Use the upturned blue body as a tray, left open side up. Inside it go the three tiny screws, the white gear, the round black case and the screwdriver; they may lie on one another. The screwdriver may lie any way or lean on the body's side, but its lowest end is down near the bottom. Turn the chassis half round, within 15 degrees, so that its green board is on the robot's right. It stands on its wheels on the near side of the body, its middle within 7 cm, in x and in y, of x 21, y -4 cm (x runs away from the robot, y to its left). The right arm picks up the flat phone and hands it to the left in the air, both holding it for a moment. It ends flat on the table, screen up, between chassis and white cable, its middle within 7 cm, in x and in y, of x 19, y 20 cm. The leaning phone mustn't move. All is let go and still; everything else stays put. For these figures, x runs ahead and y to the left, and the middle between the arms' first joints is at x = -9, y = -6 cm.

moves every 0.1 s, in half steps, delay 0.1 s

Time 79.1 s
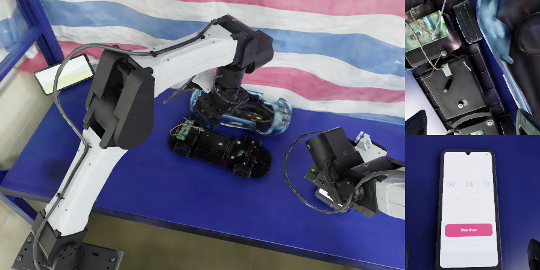C554 R583656334540578548577499437098 L510651370489599504564504577077

L499474471497452480511
L504476482499462482508
L508476490500472484500
L506474492500478485500
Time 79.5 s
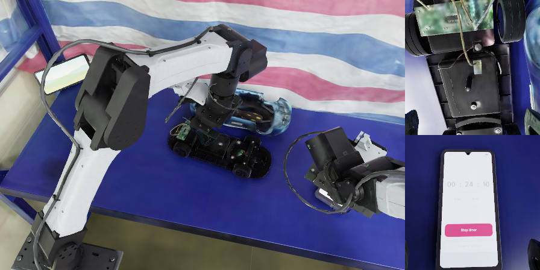C554 R583656334540578548577499437098 L509655366491600499547505588087

L509470494502482485500
L507470496502484485500
L507470496502486485500
L508468498502486485500
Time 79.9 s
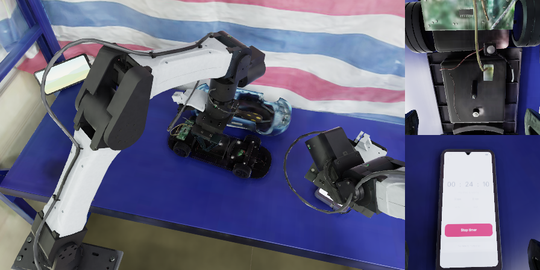C554 R583656334540578548577499437098 L510658365491600498541506591087

L506462498502490485500
L506456500504494484500
L507452502505496486500
L507450504505496486500
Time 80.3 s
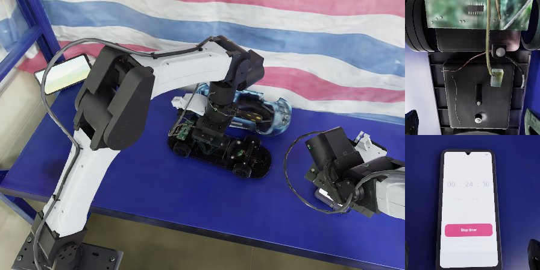C554 R583656334540578548577499437098 L509660365492600497538506592087

L507450504505496486500
L508450506505496486500
L508454506505498486500
L507468504504498491500
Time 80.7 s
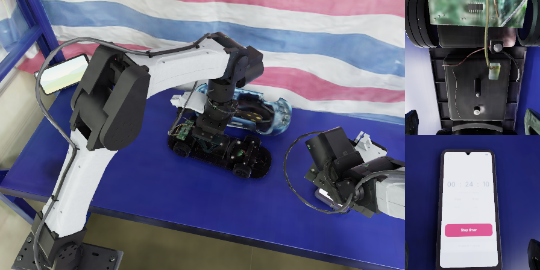C554 R583656334540578548578499437098 L510655365496600498537503593087

L505484503
L505494503
L503496503
hold
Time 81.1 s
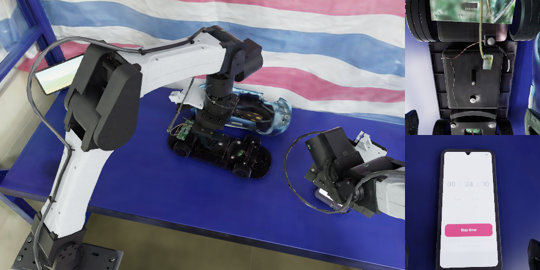C554 R583656334540578548578499437098 L511653366498600500536501593087

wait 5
L500504500
L500504500
L499504498
R502526501 L501528498
R503544505 L501548498
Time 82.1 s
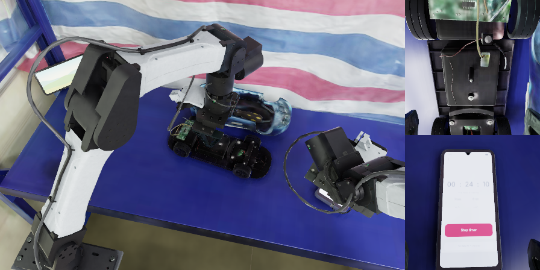C554 R583656335540577549578500437098 L511653366499600500536501593087

R508560498 L498562492
R509562487491498496500 L492566486495502505500
R510546489493498498500 L492556484495502505500
R510540489493498498500 L492552484493502506500
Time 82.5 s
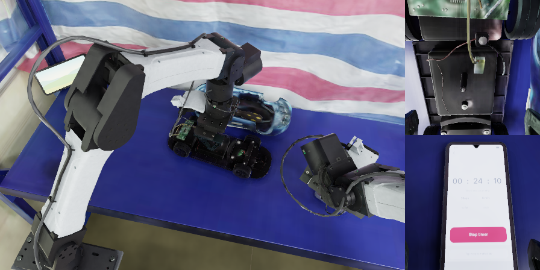C554 R582663336539577550578501438098 L512658367501600502536498593087

R509536487493500498500 L492550484493500506500
R509536487493500498500 L492550486493502506500
R509534487 L490552484494502508500
R509528487 L492548486494502508500
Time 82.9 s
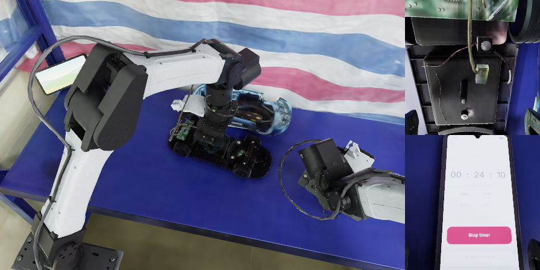C554 R582666337539577550578500438098 L512661367501600502536497593087

R509528487 L490550484494500508500
R509528487 L492554484494502508500
R509526487 L489552482492502508500
R511524485494500500500 L489546482492502508500
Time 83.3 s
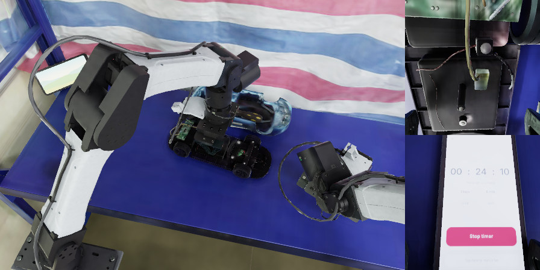C554 R583668337540576551578501438098 L512663367502600503536497593087

R510524483492500500500 L489544482492502508500
R510524481492500500500 L489542482492502508500
R508524481492502500500 L490542484492502508500
R508524481492502502500 L490542484492502508500
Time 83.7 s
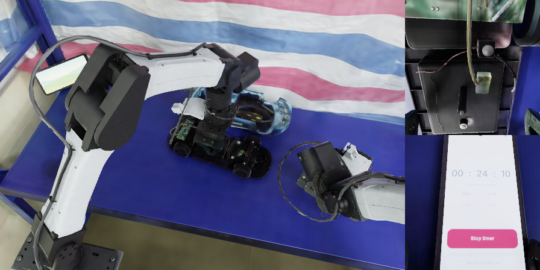C554 R583668337540576551579500439098 L512664367501600502536498593087

R508522481492502502500 L492534486494502508500
R506522482492502502500 L496518491
R504522482490500503500 L499504498
R504522482490500503500
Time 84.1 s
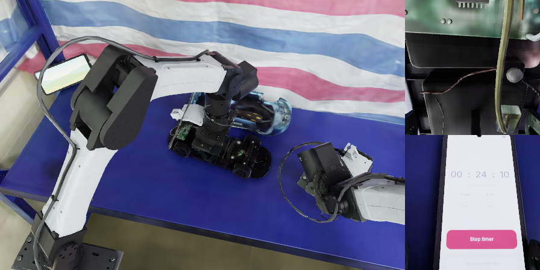C554 R583668337541575552579500438098 L510668365498600499536502593087

R504522482490502503500
R504522482493502504500
R502520483493502504500
R502520483491502504500
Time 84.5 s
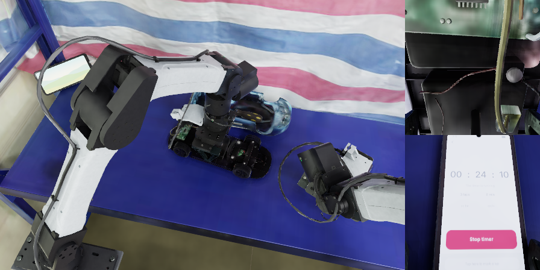C554 R584668337541575552579499438098 L510668365498600499536502593087

R502520483491500504500
R502520483491500504500
R499520482491500504500
R499520482491500504500
R500520484491500504500
R503506479493500504500 L502500499500500500460
R507492473493500504500 L500500500500500500460
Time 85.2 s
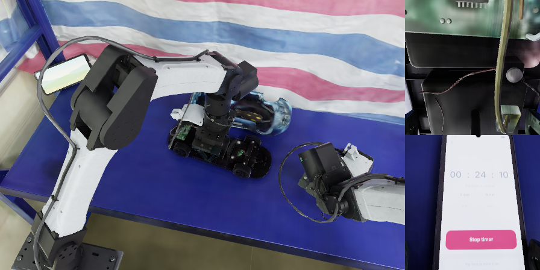C554 R584668337542575552579499438098 L510668365498600499536502593067

R506492476493500506500 L500500500500500500460
R499482498503502505500 L499500498500500500460
R495482514511500503500 L499500496500500500460
R496488516511500501500 L499500498500500500460
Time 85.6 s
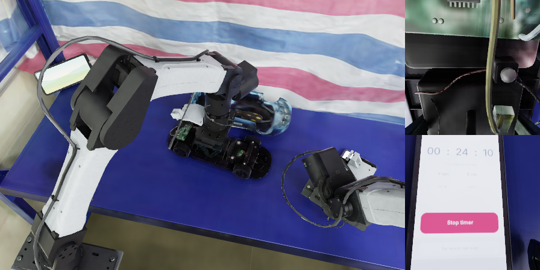C554 R585671332540580545579495438098 L510668365498600500536501593062

R494496516511500501500 L498476494
R492504517508500500500 L500452492
R493502512 L502448468500506500490
R495500505 L509446446503512497490
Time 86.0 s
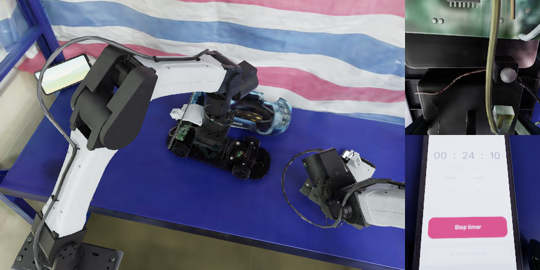C554 R585671334539578548578500437098 L509667364495600497536504593062

L515448430506518492490
L512448429506518492490
L513450447508514490490
L514452476509508487490
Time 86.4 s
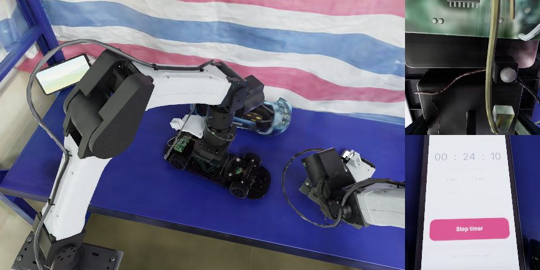C554 R585671334539578548578500437098 L509666351492600495544508589062

L514452484509506487490
L514454484509506487490
L515454479509506487490
L516454481509506487490
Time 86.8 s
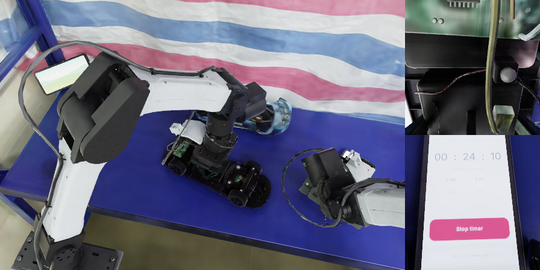C554 R585671334539578548578500437098 L509666347492600495547508588062

L517454485509506487490
L516456490509504487490
L516456490509504487490
L515456488509504487490
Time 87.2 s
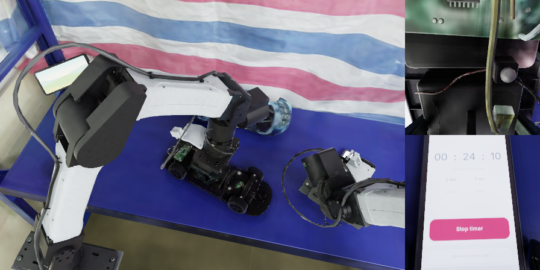C554 R585671334539578548578500437098 L509665344492600495550508586062

L515456494509502485490
L515458500509502485490
L514458505509500487490
L514460505509500487490
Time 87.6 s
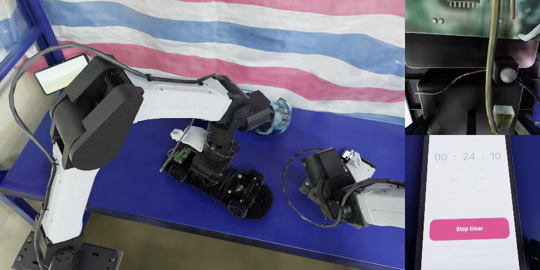C554 R585671334539578548578500437098 L509665342492600496551508586062

L514460505509500487490
L514460505509500487490
L514464505508500490490
L509478504504500493490
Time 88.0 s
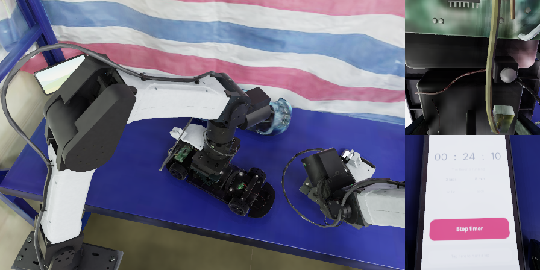C554 R585671334539578548578500437098 L510662342496600498552504586062

L505492503
L503496503
L503496503
L503496503
L503496503
L503496503
L503496503
L502496501
L503496503
L503498503
L503498503
L502498501
R497498503499498496460 L502498501500520500490
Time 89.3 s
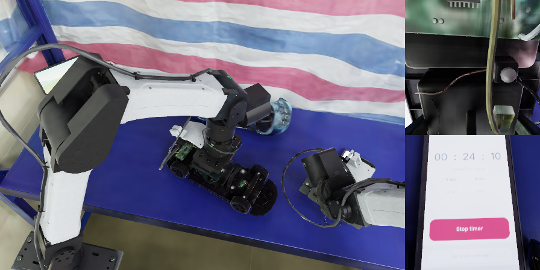C554 R585671334539578548578500437098 L510660343497600499552502586062

R497500503499498496460 L502498501500542500490
R498498501499498496460 L502498501500582500490
R498498501499498496460 L500500500500612500490
R498498501499498496460 L500502500501634502490
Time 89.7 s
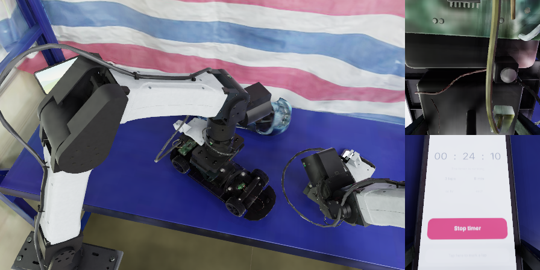C554 R584671334539578549578501437078 L511660343498600499574502568062

L500502500501646502490
R499468502 L498502501501644502490
R500438500 L500502500501638502490
R497426505 L498502501501614502490
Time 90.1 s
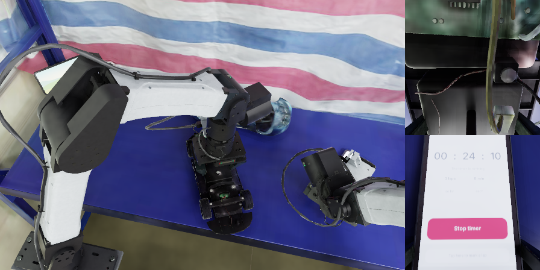C554 R586670331541580544577495437079 L511660343499600499600501507062

R488402526513498503490 L498502501501606502490
R483380544520498505490 L498502501501604502490
R483362552528498503490 L498502501501602502490
R486352555532500502490 L498502501501604502490
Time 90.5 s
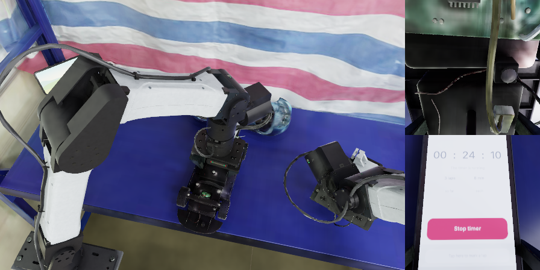C554 R585662328540583538578490438078 L511660343499600499591500458062

R490350548529500501490 L498502501501604502490
R493350545529500501490 L498502501501604502490
R493378545529500501490 L498502501501618502490
R494408541529500501490 L498502501501634502490
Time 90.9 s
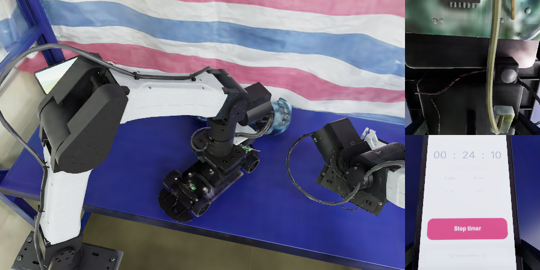C554 R584649330539583539578492438078 L511660343499600498560499420062

R498432532525500500490 L498502501501646502490
R499438527522500498490 L498502501501650502490
R499438529524500498490 L498502501501632502490
R499436529524500498490 L498502501501612502490
